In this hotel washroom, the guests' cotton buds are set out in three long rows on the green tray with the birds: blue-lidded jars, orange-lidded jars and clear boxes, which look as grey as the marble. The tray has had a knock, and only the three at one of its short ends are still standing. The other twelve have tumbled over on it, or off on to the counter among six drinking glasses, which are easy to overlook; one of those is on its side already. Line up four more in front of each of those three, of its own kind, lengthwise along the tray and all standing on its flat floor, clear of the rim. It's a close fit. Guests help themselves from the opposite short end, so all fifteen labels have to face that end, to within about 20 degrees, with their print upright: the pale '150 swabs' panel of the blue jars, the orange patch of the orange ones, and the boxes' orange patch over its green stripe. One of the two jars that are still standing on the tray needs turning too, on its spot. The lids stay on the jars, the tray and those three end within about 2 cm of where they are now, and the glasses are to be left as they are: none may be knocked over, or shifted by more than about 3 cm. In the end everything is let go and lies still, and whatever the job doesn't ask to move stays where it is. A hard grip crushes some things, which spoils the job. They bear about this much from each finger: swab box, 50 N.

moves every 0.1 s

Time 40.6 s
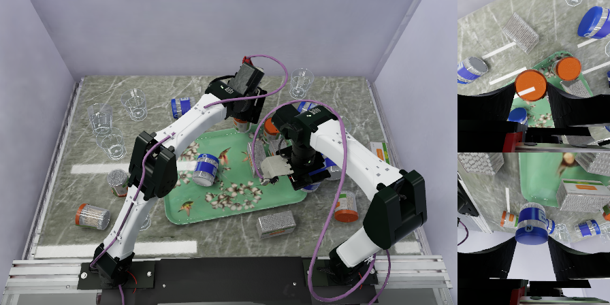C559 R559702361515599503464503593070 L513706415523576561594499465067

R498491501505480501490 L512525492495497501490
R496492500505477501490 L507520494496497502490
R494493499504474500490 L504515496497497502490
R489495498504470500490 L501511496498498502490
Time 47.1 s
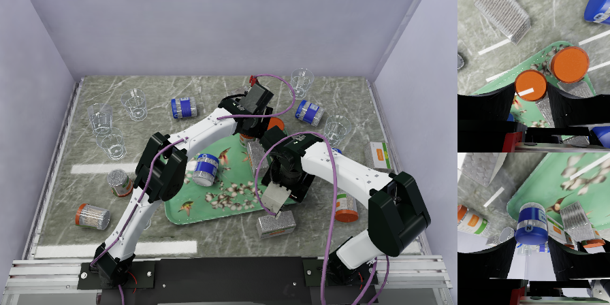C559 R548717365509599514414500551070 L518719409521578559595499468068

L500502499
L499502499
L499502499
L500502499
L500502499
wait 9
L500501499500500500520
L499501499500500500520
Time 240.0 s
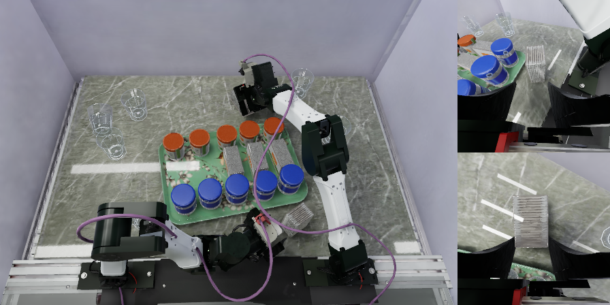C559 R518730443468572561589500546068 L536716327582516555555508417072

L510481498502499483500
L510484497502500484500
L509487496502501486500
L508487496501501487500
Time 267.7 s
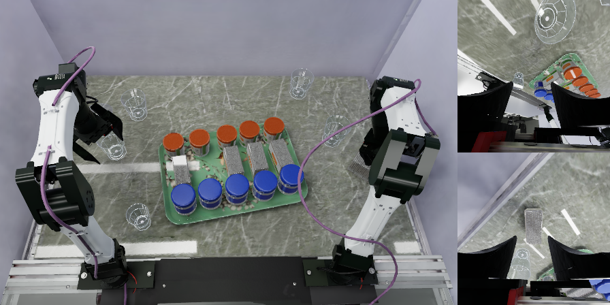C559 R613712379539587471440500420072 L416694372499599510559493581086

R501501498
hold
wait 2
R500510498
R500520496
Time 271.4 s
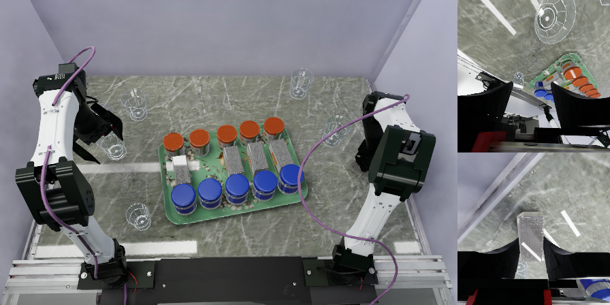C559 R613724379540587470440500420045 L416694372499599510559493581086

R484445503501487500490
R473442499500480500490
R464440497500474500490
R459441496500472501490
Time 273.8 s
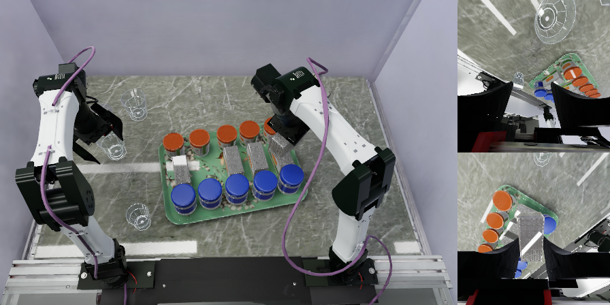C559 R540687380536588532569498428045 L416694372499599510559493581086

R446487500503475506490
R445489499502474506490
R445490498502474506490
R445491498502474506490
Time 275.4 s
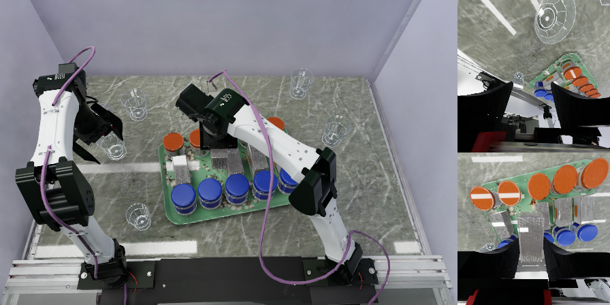C559 R493694376502588547600496504045 L416694372499599510559493581086

R470491499502487508490
R472491498502489508490
R475492500503490507490
R479492502503491507490
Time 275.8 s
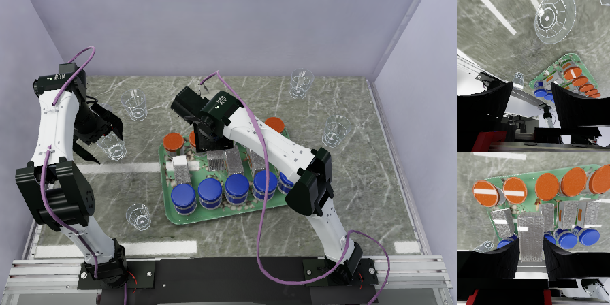C559 R490695376500589546599495511045 L416694372499599510559493581086

R480491504503492507490
R481494504503492506490
R481497504502492506490
R482496504503492506490
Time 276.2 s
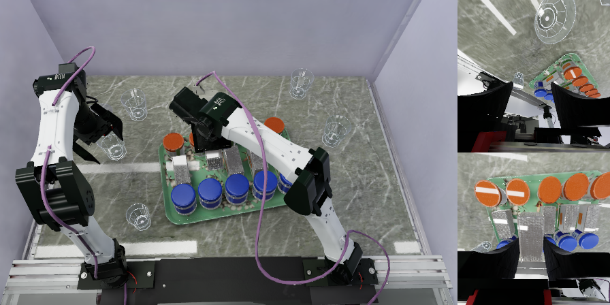C559 R488697377498588547599494516045 L416694372499599510559493581086

R483494503502493506490
R485493501502494506490
R486493500501495506490
R486492500501496507490
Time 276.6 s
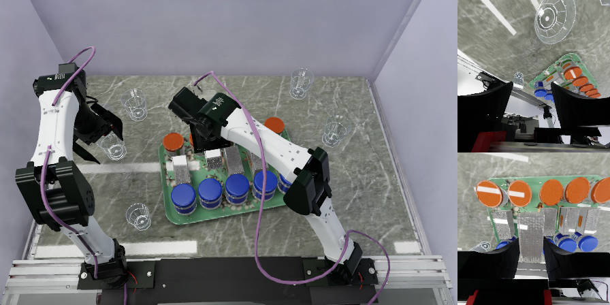C559 R488697378497588548598493518045 L416694372499599510559493581086

R486492499501496507490
R488492499501497506490
R491492499501498505490
R495493498501499503490
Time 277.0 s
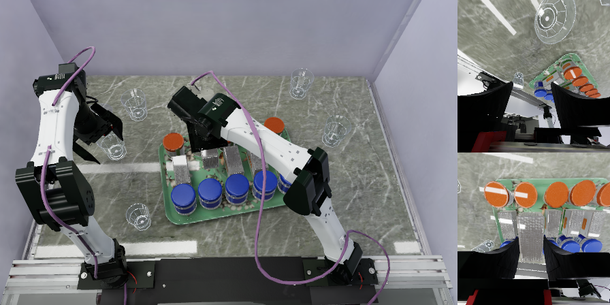C559 R485697378492587548598497521045 L416694372499599510559493581086

R498493499
R500494499
R501494500
R501494500
R501494500
R501494500
R501494500
R501494500
R501495500
R501494500
R501495500
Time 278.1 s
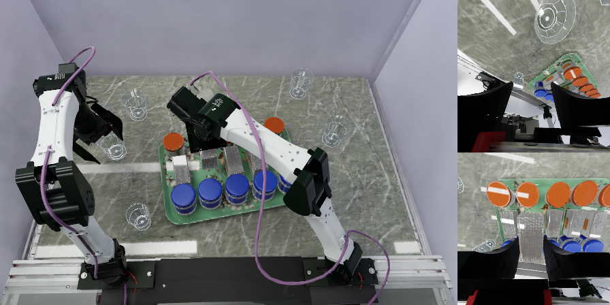C559 R484696378491587548598498521045 L416694372499599510559493581086

R501495500
R502497500
hold
R502501500
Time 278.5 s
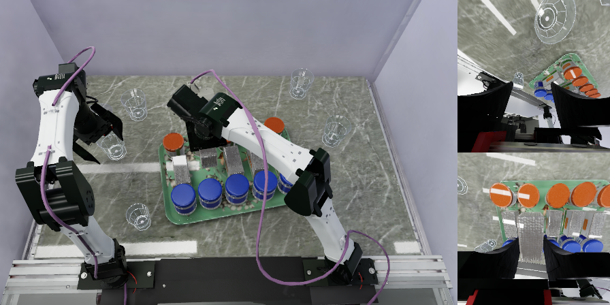C559 R484695378490587549598499521045 L416694372499599510559493581086

R502502500
R502502500
R501502500
R501502500
R503509499
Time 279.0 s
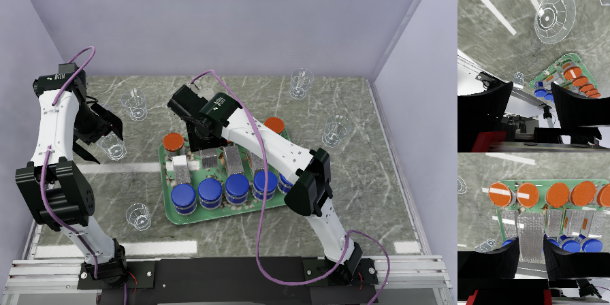C559 R484695378490587548598499521045 L416694372499599510559493581086

R505517498
R505524498
R501527501500500500490
R495527505
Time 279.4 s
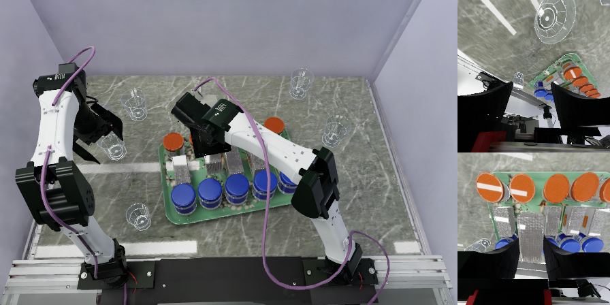C559 R487699375493588547598497521045 L416694372499599510559493581086

R493528506
R495527505
R495522505
R495519505502500503490
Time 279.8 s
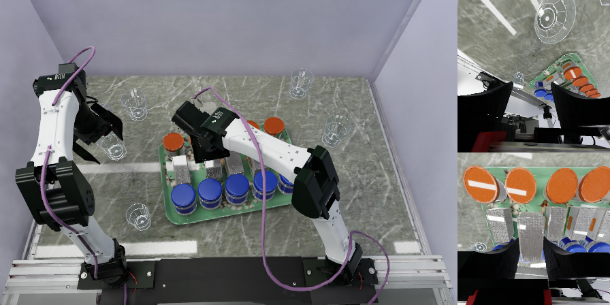C559 R487707376494588546598496521045 L416694372499599510559493581086

R495517505502500503490
R496519504502500503490
R497521503
R498525503
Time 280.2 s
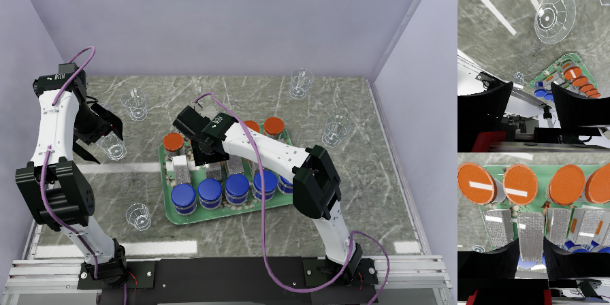C559 R486712376492588547598497521045 L416694372499599510559493581086

R498526503
R497524503
R497521504
R496518504
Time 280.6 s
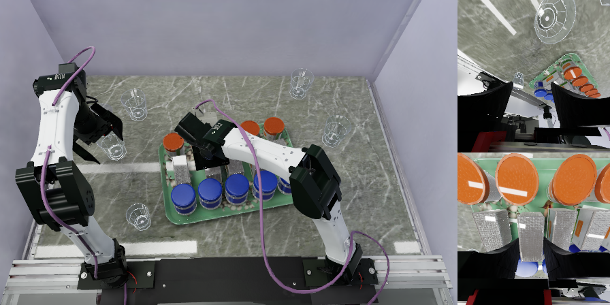C559 R486718376492588547598497521045 L416694372499599510559493581086

R497516503501500501490
R498516503
R498517502
R499519502
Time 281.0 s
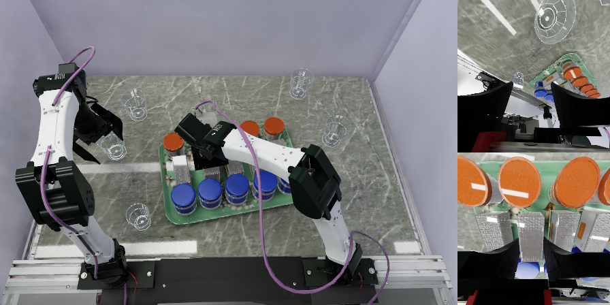C559 R485719377490587548598499521045 L416694372499599510559493581086

R498520502
R497520503500500500490
R497519503
R498520502
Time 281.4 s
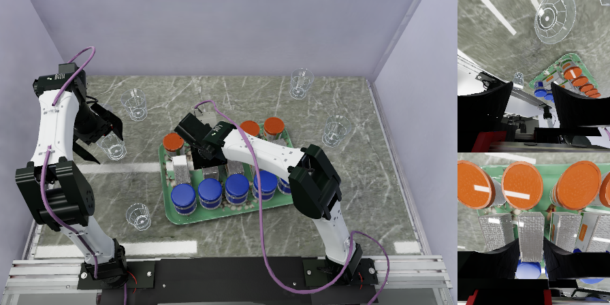C559 R484719377489586549598500521045 L416694372499599510559493581086

R500520501
R501521500
R502521500
R502521500
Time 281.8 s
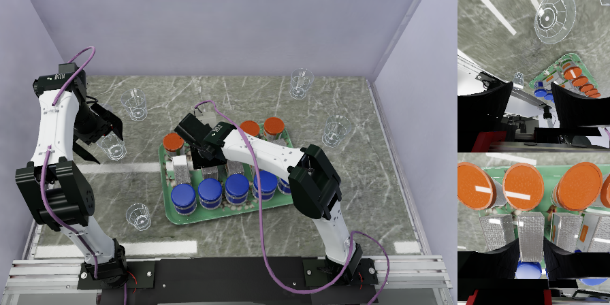C559 R484719378488586550598501521045 L416694372499599510559493581086

R502520500498500498490
R501516500
R500512500
R501507500
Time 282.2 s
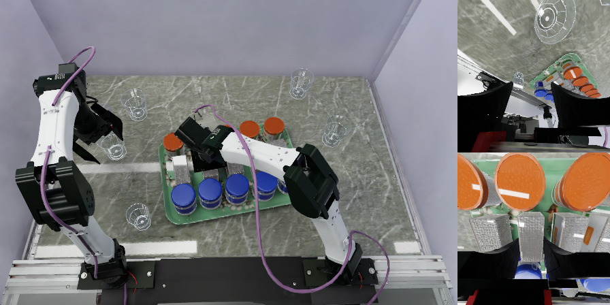C559 R484724377490587549598499521045 L416694372499599510559493581086

hold
hold
hold
hold
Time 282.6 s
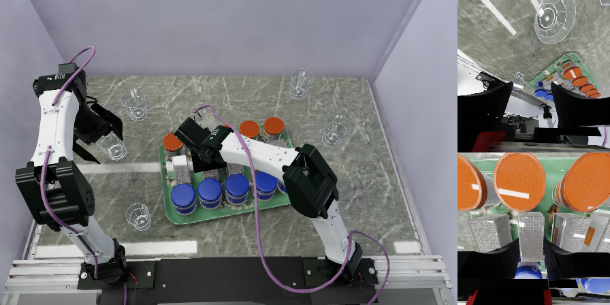C559 R484724377490587549598499521045 L416694372499599510559493581086

R501499500500500500520
R500499499500500500520
R500499499500500500519
hold
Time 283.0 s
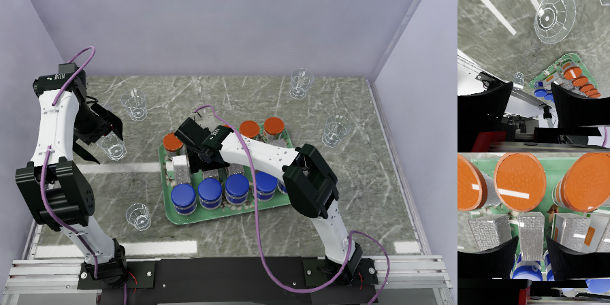C559 R484724378490587549598499521064 L416694372499599510559493581086

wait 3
R500486500
R499472501501500501500
R499460501
R498450502502500502500
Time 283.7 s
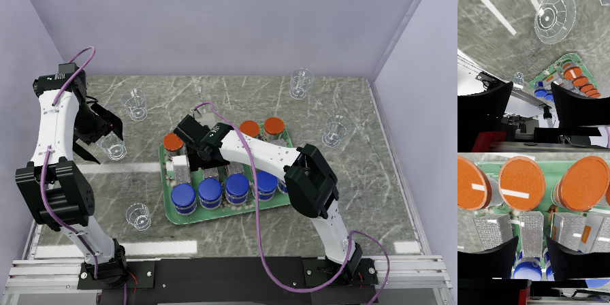C559 R484720378490587549598499521064 L416694372499599510559493581086

R508444503501504503500
R520442503499508503500
R534453499496511501500
R544462498494513501500
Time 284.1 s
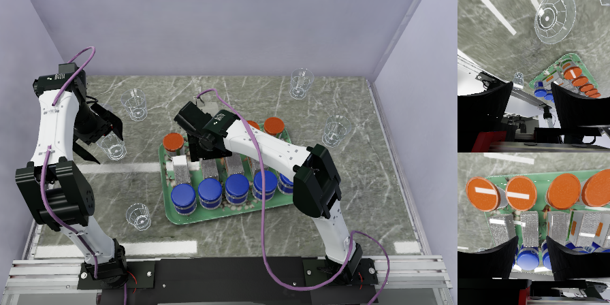C559 R487709379492587549599500516064 L416694372499599510559493581086

R551470496493514501500
R552476493492514501500
R552482491492514501522
R550485491492513501522
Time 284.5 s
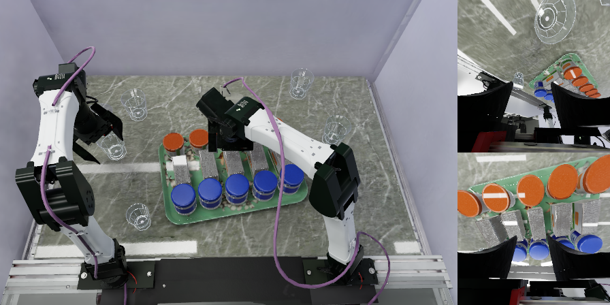C559 R502703380498589545600501502078 L416694372499599510559493581086

R549487491492513502516
R549487491492513502500
R549488491493513502500
R548488491493512502500
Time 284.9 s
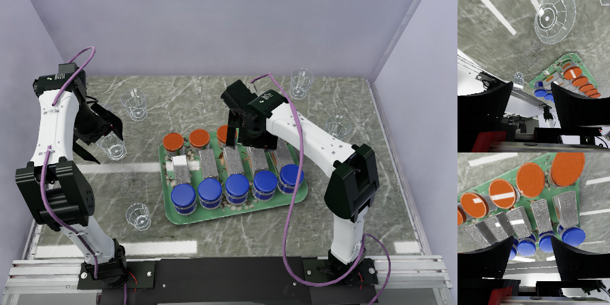C559 R517701381504592540599501489086 L416694372499599510559493581086

R547489490493511502500
R547490490493511502500
R547491490493510502500
R548492489493510502500
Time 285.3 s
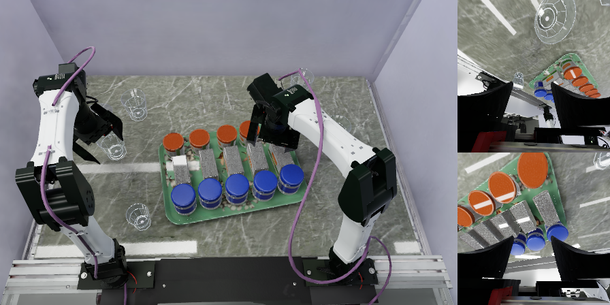C559 R532699381507593535597502476086 L416694372499599510559493581086

R547491489493509502500
R546491488493509502500
R546491487493509502500
R546492486492509502500
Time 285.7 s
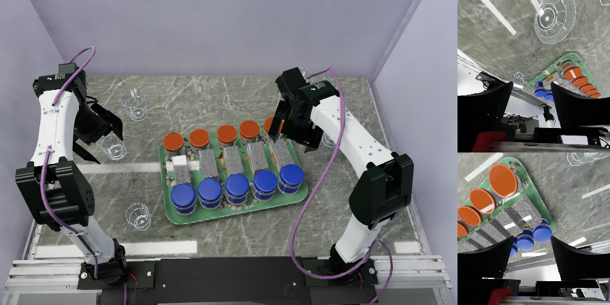C559 R547698382510595530593502463086 L416694372499599510559493581086

R544493486492508501500
R539492487493507501500
R534493487493506502500
R521493487494503502500
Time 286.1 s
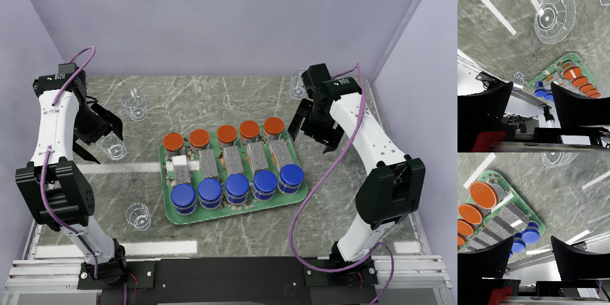C559 R559697381513596525589500454086 L416694372499599510559493581086

R517490488496502502500
R514487490497501502500
R510487492
R511485494500502503500
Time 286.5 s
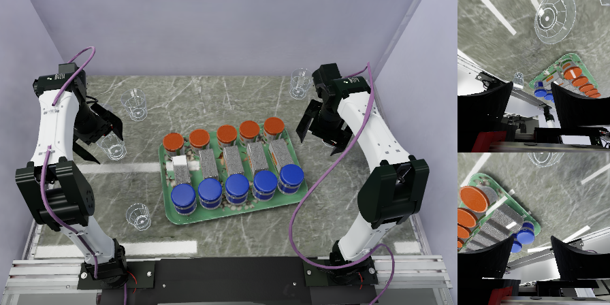C559 R564697380514597521587499450086 L416694372499599510559493581086

R510483496501502503500
R508482496501501503500
R507484496501501502500
R506486495500501502500
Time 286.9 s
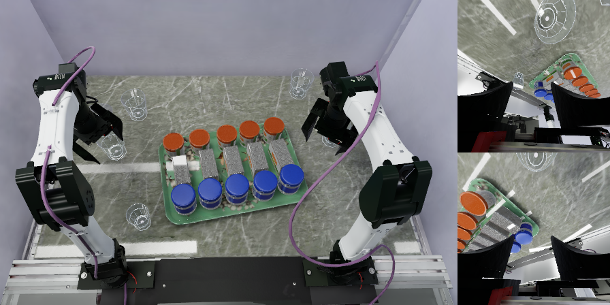C559 R568696380514597520585499447086 L416694372499599510559493581086

R507489495
R508489495499501502500
R507490495
R504489495
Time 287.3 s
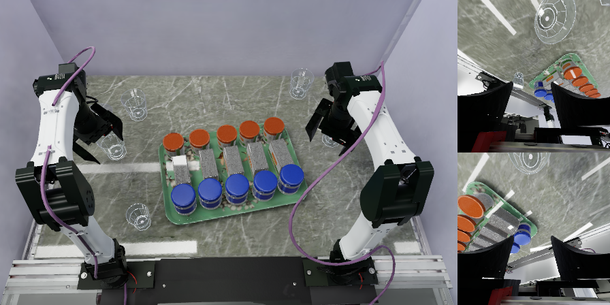C559 R571696380514597519584499446086 L416694372499599510559493581086

R501490496
R499490496
R499489496
R499489496
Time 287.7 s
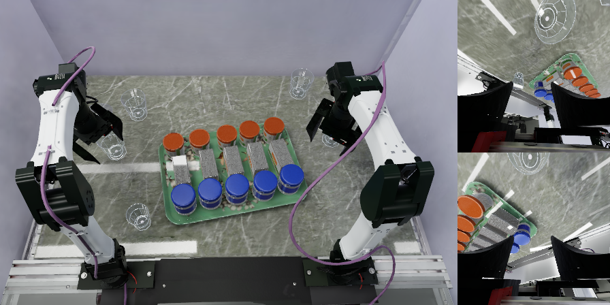C559 R571696380514597519584499446086 L416694372499599510559493581086

R499489496
R499491497
R499493497
R499496498
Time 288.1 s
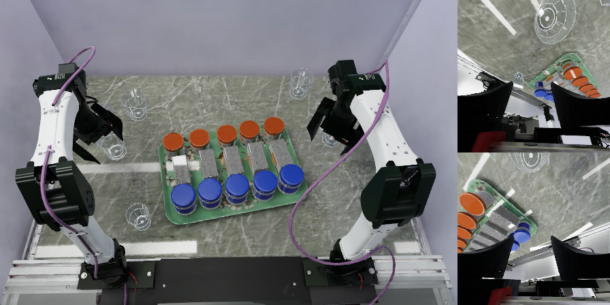C559 R571694379512597519584500446086 L416694372499599510559493581086

R499498499
hold
hold
hold
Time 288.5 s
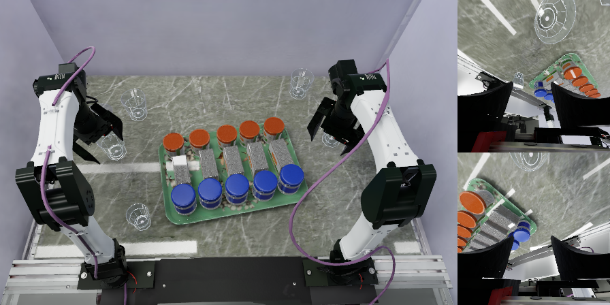C559 R571693379512597519585500447086 L416694372499599510559493581086

hold
hold
hold
hold
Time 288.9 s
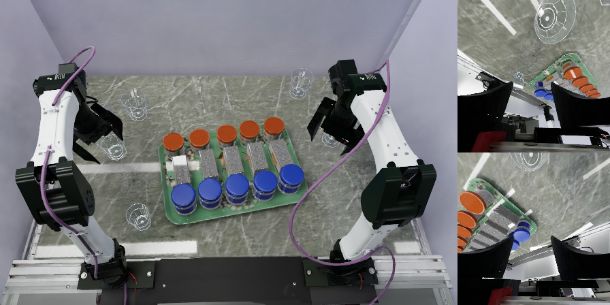C559 R571693379512597519585500447086 L416694372499599510559493581086

hold
hold
hold
hold
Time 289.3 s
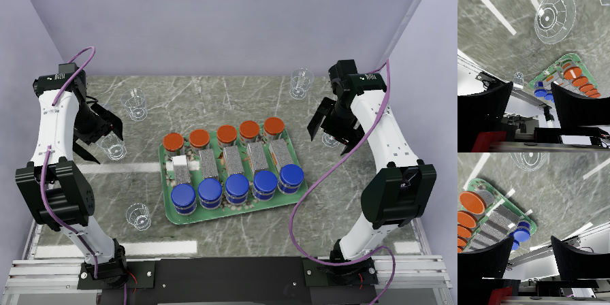C559 R571693379512597519585500447086 L416694372499599510559493581086

hold
hold
hold
hold
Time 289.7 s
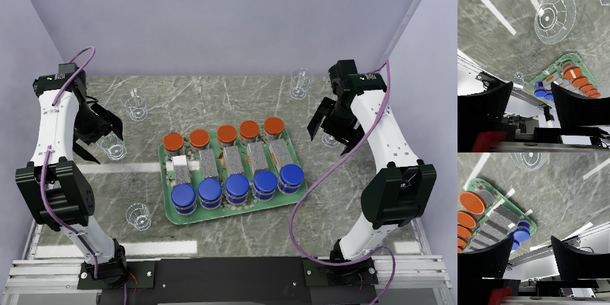C559 R571693379512597519585500447086 L416694372499599510559493581086

done
